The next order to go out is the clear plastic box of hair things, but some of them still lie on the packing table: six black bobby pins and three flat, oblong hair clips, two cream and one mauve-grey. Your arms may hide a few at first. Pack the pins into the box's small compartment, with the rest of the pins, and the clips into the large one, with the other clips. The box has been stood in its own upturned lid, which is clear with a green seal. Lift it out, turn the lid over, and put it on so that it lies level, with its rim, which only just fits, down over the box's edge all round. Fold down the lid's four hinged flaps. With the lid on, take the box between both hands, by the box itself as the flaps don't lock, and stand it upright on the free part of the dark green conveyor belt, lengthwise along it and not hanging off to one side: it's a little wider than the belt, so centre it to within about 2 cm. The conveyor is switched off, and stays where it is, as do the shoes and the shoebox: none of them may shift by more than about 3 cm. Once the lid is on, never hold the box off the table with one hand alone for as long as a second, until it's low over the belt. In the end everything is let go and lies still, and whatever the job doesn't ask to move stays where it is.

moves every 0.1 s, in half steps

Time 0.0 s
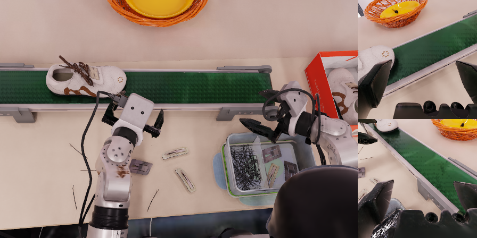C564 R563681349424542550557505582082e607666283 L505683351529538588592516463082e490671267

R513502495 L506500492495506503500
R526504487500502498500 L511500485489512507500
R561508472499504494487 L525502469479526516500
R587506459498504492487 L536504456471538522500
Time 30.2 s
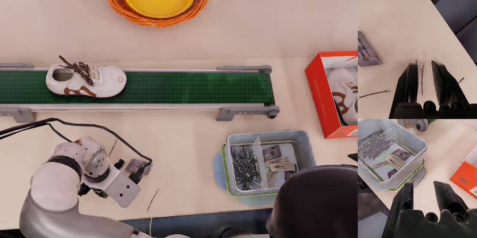C564 R618689322438557554566501575026e622655257 L488708304518597484439498421017e473632283

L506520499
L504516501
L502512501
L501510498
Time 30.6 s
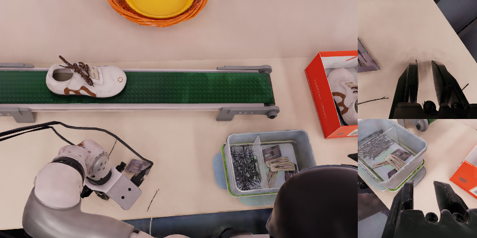C564 R618689322438557554566501575026e622655257 L488711304518597484439498421017e473633284

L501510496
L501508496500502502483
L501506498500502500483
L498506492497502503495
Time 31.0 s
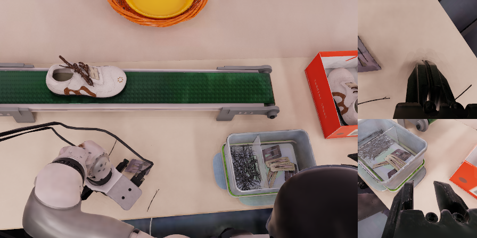C564 R618689322438557554566501575026e622655257 L489711304518597486439500421000e473634284

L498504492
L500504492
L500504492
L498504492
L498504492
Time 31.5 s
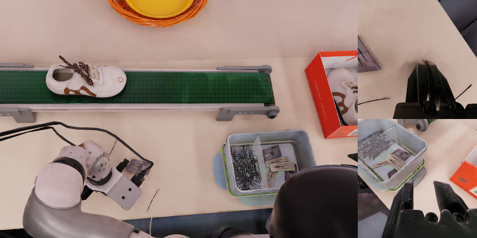C564 R618689322438557554566501575026e622655257 L488711304518597486439500421000e473633284

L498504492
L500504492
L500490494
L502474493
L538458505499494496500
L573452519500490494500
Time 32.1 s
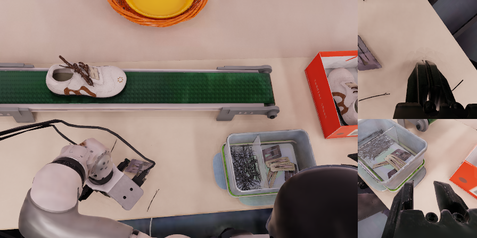C564 R618689322438557554566501575026e622655257 L490707304516597484440497420000e473631283

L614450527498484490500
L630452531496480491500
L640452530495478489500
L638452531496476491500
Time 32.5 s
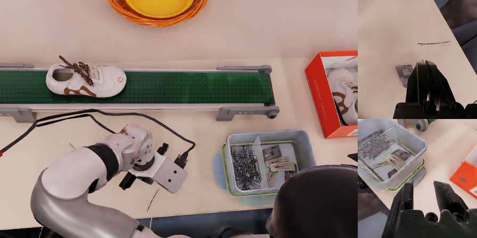C564 R618689322438557554566501575026e622655257 L513699309522596485448499415000e477631290

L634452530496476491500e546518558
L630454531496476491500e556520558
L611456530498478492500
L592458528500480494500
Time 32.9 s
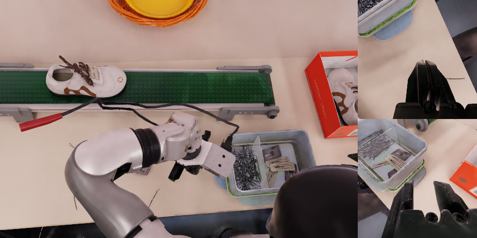C564 R618689322438557554566501575026e622655257 L535693313528595484458498409000e486634300

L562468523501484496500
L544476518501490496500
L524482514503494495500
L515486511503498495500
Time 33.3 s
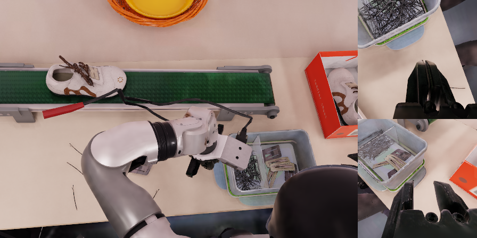C564 R618689322438557554566501575026e622655257 L541691315529594485463497407000e491634303

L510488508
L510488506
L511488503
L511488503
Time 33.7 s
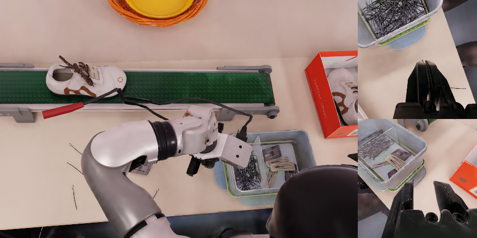C564 R618689322438557554566501575026e622655257 L541690316530594486464497407000e491634303

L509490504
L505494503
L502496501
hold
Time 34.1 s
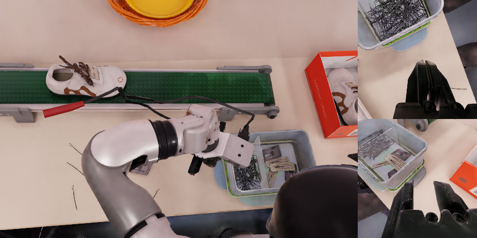C564 R618689322438557554566501575026e622655257 L542690316531594486464499407000e491634303

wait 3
L485504500502502501514
L469506502503504503505
L431514503504506509500
L400522503505510513500
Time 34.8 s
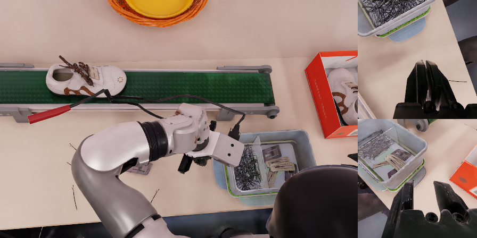C564 R618689322438557554566501575026e622655257 L534690317529595488463500407001e487632300

L374526501506514517507
L366528499506518517508
L359530499506518517507
L357530499506518517500
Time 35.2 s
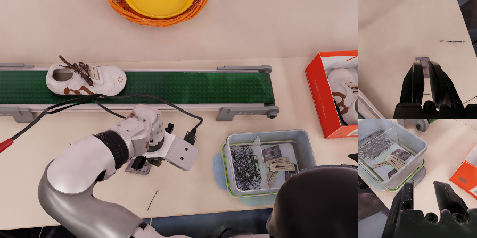C564 R618689322438557554566501575026e622655257 L511694318520598491456501410008e477630291

L357530499507518519505
L355530500505516519500
L355530500505516519505
L355528500504514517500
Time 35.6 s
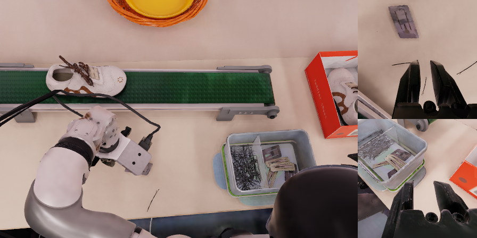C564 R618689322438557554566501575026e622655257 L487699319509599495448501415014e474630286

L371524498504512516500
L389520493502508514500
L421516491501506512500
L439512489499502511500
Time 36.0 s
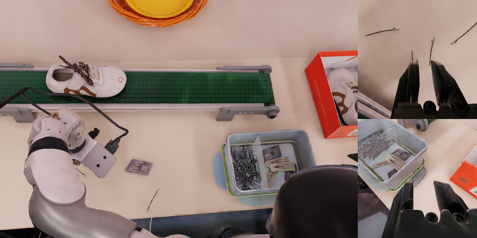C564 R618689322438557554566501575026e622655257 L471702320503600499443501418015e475633287

L464508487498500507500
L476506488495500505500
L484506486495498503500
L484506486495498505500e496510493
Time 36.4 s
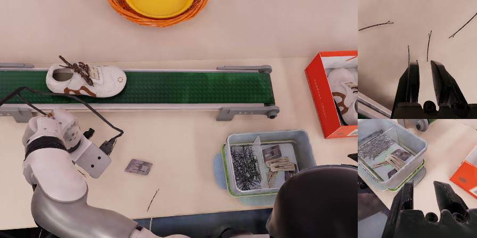C564 R618689322438557554566501575026e622655257 L469702320502600498442500418015e475634287

L486506487
L487502491
L489498497
L492502492
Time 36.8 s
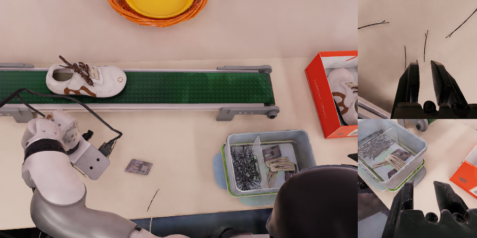C564 R618689322438557554566501575026e622655257 L468702319501600498442499418015e475634287

L495502495
L497502497
hold
hold
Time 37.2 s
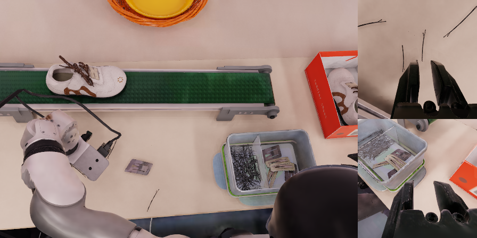C564 R618689322438557554566501575026e622655257 L467702319501600497443498418015e475635287

hold
L503516497500504500500
L505530495500506500500
L507536496500508500500
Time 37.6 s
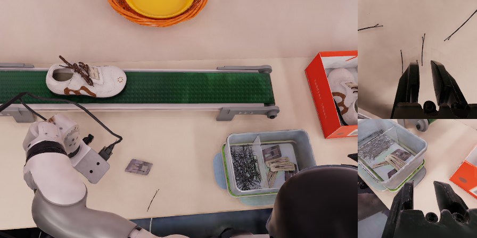C564 R618689322438557554566501575026e622655257 L468705318501600497441498419015e475636287

L505534497500508500500
L501528498
L500522498
L500516498
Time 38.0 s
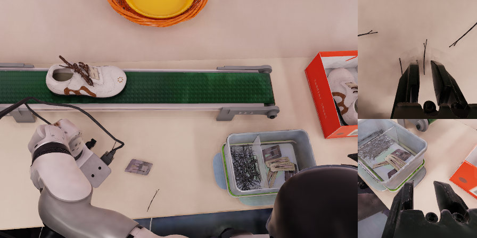C564 R618689322438557554566501575026e622655257 L468710318500600497439498421015e477639288

L500512498
L499512496
L500512494
L500508494500500500485
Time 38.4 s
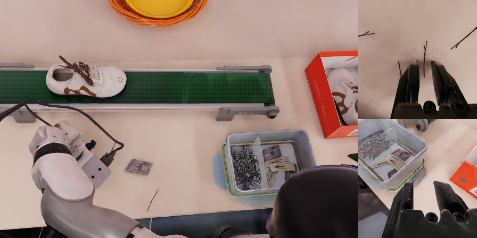C564 R618689322438557554566501575026e622655257 L468712318501600498439499421010e477640289

L500506494500500500485
L499506490
L498506490
L499506490
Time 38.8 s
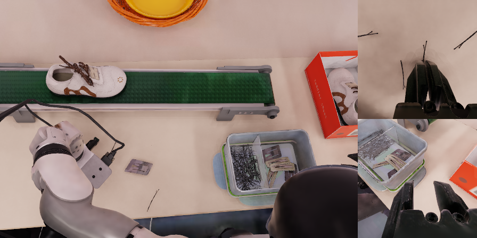C564 R618689322438557554566501575026e622655257 L469712319501600499439500421001e477640288

L498506490
L499506490
L499506490
L498506490
L498506490
L500490492
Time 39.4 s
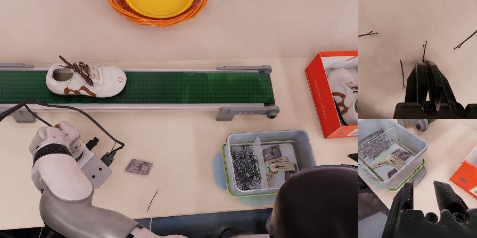C564 R618689322438557554566501575026e622655257 L469712319501600499439500421001e477640288

L504474491
L547460496495498495499
L589454508495492489499
L631458512493488481499
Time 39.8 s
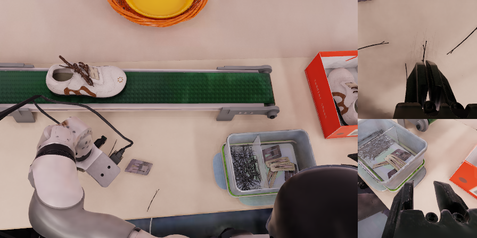C564 R618689322438557554566501575026e622655257 L476706317501600494441496420001e475635286

L647462510493484481499
L653462510491482482499
L655460508489482482499
L657460507489484480499
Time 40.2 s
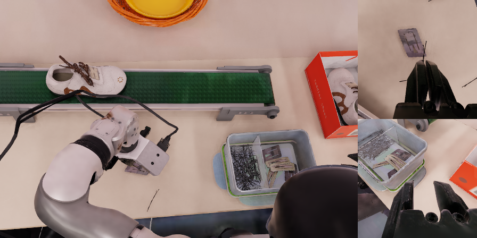C564 R618689322438557554566501575026e622655257 L502700319511599489448496415001e477634290

L652458507489482482499e536520544
L648458506491482482499e545522548
L645456510493482481499
L622460508492484485499
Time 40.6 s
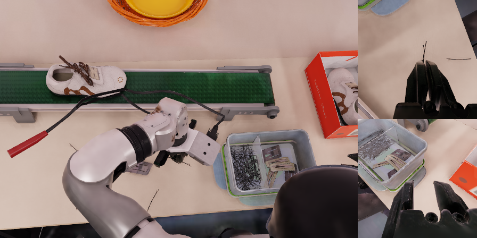C564 R618689322438557554566501575026e622655257 L528694319522596484456495410001e485638298

L603466509493486487499
L570474507496488491499
L550478508498492492499
L527482508501496496499
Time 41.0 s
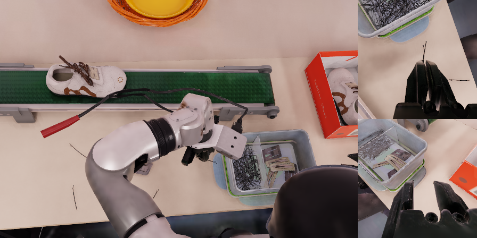C564 R618689322438557554566501575026e622655257 L539691320527595481462493408001e492639303

L518486506
L512488505
L513488503503502495499
L513488503503502495499
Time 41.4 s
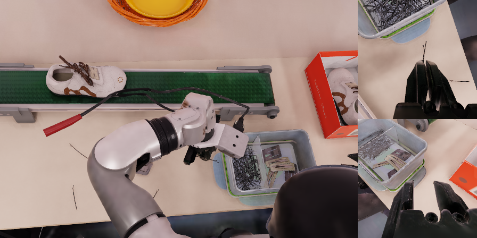C564 R618689322438557554566501575026e622655257 L539691320527595482462493408002e493639303

L511488503503502495499
L509490502
L507494502
L504496501
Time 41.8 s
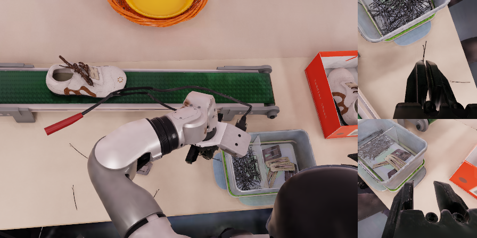C564 R618689322438557554566501575026e622655257 L541690320528594482462494408002e493639303

hold
hold
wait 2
L513492501502498500499
L525484502
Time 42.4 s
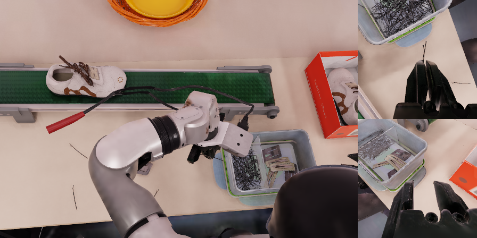C564 R618689322438557554566501575026e622655257 L541689321529594483462495408002e493638304

L561470503502492500499
L588462504501486498499
L597474506500482498499
L587492509500480500499
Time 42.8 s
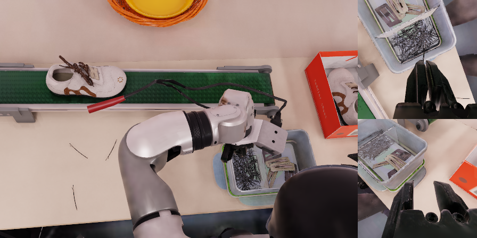C564 R618689322438557554566501575026e622655257 L559683321531594486465497406002e505638308

L558528510500482500499
L530554511502482500499
L507576511502484500499
L500584508504488501499
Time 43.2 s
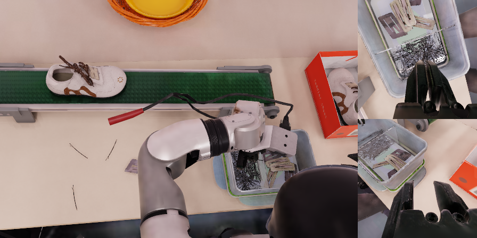C564 R618689322438557554566501575026e622655257 L566690321534593487474496404002e512642308

L496566509506492500499
L498546507504496501499
L497522505504498501514
L497512503502500501511
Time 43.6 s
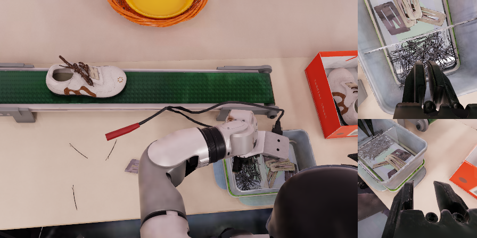C564 R618689322438557554566501575026e622655257 L565699322535593490479498402008e513648306

L498506499502502501507
L498506499
L498506499
L498506499
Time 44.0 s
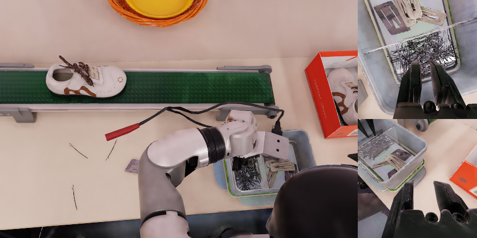C564 R618689322438557554566501575026e622655257 L565700322535593490478498402011e513648306

L498490499
L498472499500500502500
L473450501500500506500
L454436497500498506500
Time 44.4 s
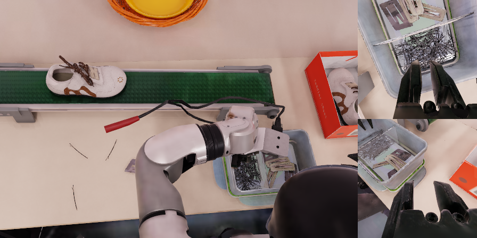C564 R618689322438557554566501575026e622655257 L562694323532594493478500402011e509645306

L414454493498498507500
L389476487497500505500
L373492489497502505500
L379498486499506502500
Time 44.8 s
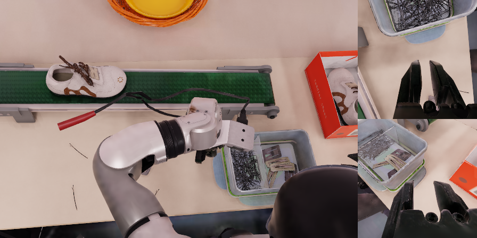C564 R618689322438557554566501575026e622655257 L540690323528596494482499402011e493640303

L377510488499506504508
L378522490499506504508
L383538495501506506520
L384548499501504506516
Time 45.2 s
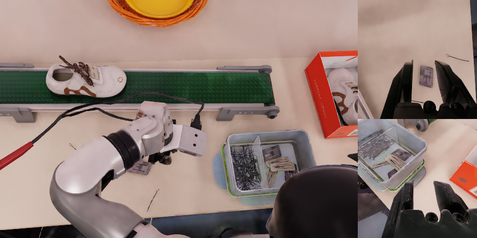C564 R618689322438557554566501575026e622655257 L517695321524597492481497402029e480637293

L401546500503502505518
L414540503503502503511
L441528503502502501509
L457518503
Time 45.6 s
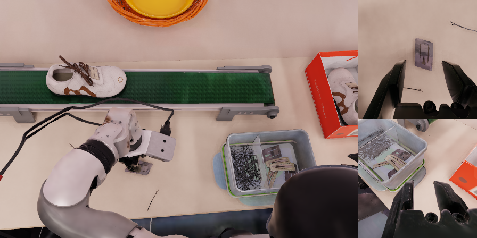C564 R618689322438557554566501575026e622655257 L505702321523597493479498402045e476638288

L478508502
L487504499
L491502498
L491502498
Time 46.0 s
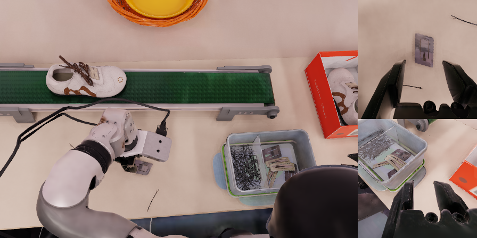C564 R618689322438557554566501575026e622655257 L503702321523597494478499402046e476638288

L493502498
L493502498
L494502500
L496500501
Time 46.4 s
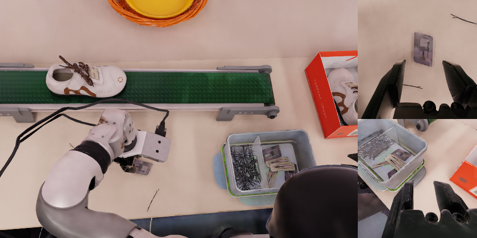C564 R618689322438557554566501575026e622655257 L502703321523597493479498402046e476638287

hold
hold
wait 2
L505514497
L513528495500498502500
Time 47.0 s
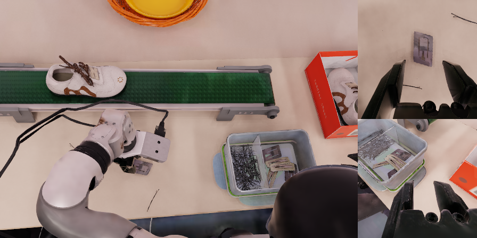C564 R618689322438557554566501575026e622655257 L502704321523597493480498402046e476639288

L516536496
L514532498
L508526500
L504522499
